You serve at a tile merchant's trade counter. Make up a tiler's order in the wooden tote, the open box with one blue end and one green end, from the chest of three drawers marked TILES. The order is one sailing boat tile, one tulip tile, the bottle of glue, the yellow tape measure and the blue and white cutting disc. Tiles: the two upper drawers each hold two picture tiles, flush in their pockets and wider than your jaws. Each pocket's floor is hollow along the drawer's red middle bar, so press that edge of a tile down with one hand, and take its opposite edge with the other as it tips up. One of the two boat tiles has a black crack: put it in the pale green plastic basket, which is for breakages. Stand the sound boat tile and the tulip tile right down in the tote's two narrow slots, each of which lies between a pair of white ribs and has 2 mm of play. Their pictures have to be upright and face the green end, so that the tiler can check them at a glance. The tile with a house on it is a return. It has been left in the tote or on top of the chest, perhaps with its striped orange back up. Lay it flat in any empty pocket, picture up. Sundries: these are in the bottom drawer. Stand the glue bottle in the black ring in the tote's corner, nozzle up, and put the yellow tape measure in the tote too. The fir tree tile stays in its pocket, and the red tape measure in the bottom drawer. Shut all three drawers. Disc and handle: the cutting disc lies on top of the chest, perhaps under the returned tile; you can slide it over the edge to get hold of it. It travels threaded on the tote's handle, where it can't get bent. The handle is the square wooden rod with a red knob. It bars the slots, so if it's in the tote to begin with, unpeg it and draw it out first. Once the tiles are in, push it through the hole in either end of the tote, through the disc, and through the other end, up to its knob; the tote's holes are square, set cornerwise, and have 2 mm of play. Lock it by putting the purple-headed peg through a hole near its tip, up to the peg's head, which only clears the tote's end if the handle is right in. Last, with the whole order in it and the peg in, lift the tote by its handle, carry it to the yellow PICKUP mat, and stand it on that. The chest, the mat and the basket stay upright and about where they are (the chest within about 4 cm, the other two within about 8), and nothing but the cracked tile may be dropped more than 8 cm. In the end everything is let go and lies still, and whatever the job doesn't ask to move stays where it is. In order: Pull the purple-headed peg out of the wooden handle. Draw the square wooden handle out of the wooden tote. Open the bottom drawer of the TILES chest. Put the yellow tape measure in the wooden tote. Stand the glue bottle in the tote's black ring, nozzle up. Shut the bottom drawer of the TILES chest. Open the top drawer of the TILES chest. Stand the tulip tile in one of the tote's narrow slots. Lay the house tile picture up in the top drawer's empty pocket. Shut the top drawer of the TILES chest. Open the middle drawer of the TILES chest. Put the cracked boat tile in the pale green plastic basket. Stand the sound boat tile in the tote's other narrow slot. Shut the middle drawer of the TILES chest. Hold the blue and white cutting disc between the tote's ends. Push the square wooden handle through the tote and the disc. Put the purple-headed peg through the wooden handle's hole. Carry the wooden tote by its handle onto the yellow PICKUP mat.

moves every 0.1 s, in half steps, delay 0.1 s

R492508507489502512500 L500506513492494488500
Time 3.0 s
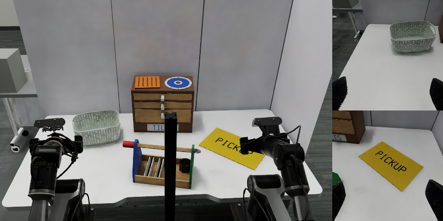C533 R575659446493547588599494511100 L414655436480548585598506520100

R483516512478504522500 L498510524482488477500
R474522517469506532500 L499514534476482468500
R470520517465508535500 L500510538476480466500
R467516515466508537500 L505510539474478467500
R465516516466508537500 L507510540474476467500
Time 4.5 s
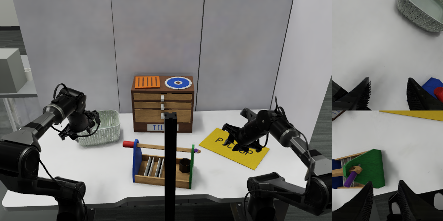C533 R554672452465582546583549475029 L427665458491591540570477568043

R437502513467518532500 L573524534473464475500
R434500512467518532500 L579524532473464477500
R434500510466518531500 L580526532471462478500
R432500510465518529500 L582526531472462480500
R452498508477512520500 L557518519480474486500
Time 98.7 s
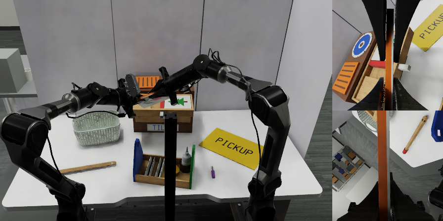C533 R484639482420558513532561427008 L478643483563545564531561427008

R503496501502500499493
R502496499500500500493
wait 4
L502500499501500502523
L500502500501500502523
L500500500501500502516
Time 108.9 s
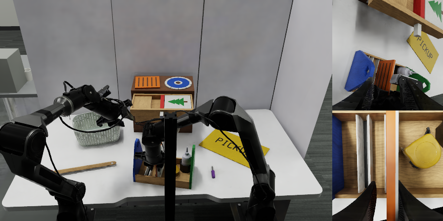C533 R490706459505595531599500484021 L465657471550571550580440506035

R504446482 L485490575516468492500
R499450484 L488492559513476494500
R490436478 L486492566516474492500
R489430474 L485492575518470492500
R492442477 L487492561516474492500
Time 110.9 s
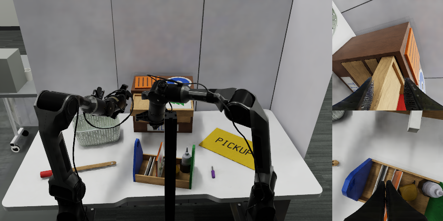C533 R488668478491590543598502518000 L457661519525533591536410524035

R499444566504474505500 L495480559525492479500
R498458549504480505500 L498478543520496485500
R498466551504480505500 L498478543520498483500
R502470561504480505500 L499476547521500482500
R502464573506478504500 L497478554524500477500
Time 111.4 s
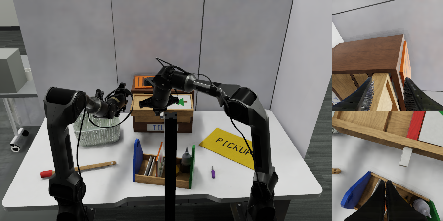C533 R490661489484589543595502530000 L456662528522522595522404517035

R498470558506484506500 L500478538522500484500
R500470557506482506500 L500478536520502485500
R503472564507482508500 L499480540521504482500
R503468577510478509500 L501480546523506480500
R501474559508484510500 L503480533518506485500
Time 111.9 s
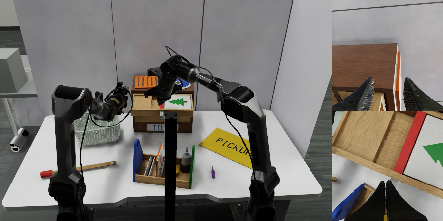C533 R493656503479588543592503540000 L454663537523510597509401508035

R502474561510482511500 L506478532516506490500
R504474568513480513500 L510476535515506493500
R504472581515476514500 L512476540514506491500
R502476563513482513500 L510478528513506494500
R500478563515480514500 L513478532511506496500
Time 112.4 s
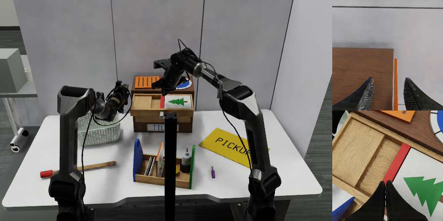C533 R496654517470585544587505550000 L454663544524503597501400503035

R498478570518478515500 L515478537510504499500
R496476575518474517500 L516476541509504501500
R497480585524474521500 L513480527505504503500
R494484589529470524500 L511484513
R489482567526476521500 L508488504
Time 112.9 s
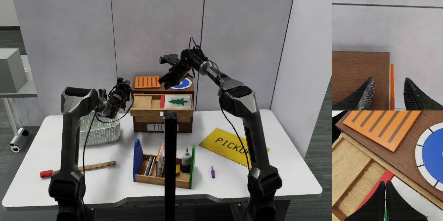C533 R498655532457578545578507562000 L455662551525499597499400500035

R486482570529478522500 L507488502
R486482577534480526500 L507486502
R485484581539482527500 L507486502
R493488578538488525500 L504488501
R498492564530494519500 L502492499
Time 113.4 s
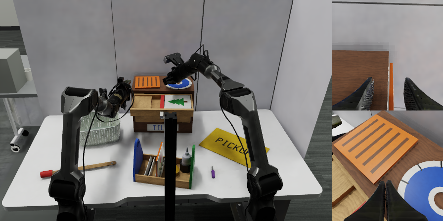C533 R497657546439562550567505574000 L456661551526499596500400499035

R497496547524496515500 L502494499
R496498537519500513500 L500494500
R496498531517500511500 L500494500
R498496524513502508500 L500496500
R498496518511502507500 L500496500
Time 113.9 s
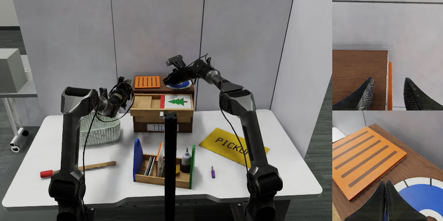C533 R496660554434551555564501577000 L456661551527499596500400499035

R496498512508502506500
R493498511506502504500
R492500509504502505500
R492502509504504505500
R494502508503502503500
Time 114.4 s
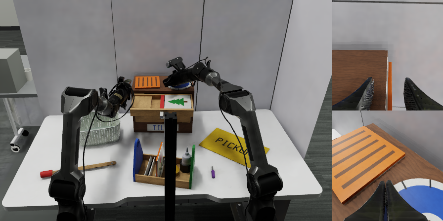C533 R496661556433549556564499577000 L456661551527499596500400499035

R496500506
R495500504
R495500504
R495500504
R495500504
R497500503
R497500503
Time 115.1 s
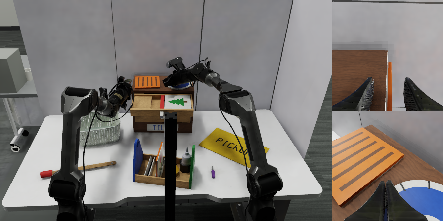C533 R496661556433548557565499576000 L456661551527499596500400499035

hold
hold
hold
hold
R496504501501502502500
R492508503
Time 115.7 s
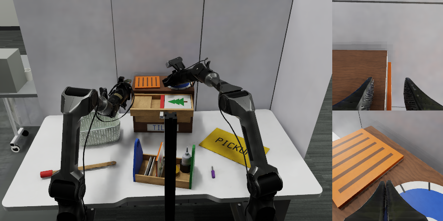C533 R495661557433547558565499576000 L456661551527499596500400499035

R488510502
R487512500
R482510498
R478510497
R471510495
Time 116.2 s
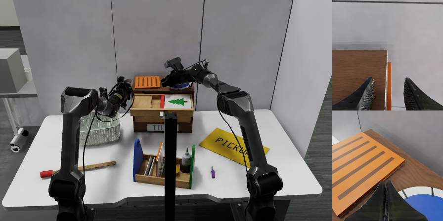C533 R493662558433545559566499575000 L456661551527499596500400499035

R469510496
R465510495
R462508494
R470508493
R474506492
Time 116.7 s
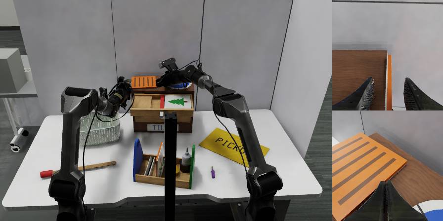C533 R487662558433545560566499575000 L456661551527499596500400499035

R476506491
R476504491
R480506490
R480506490
R479506488497496499500
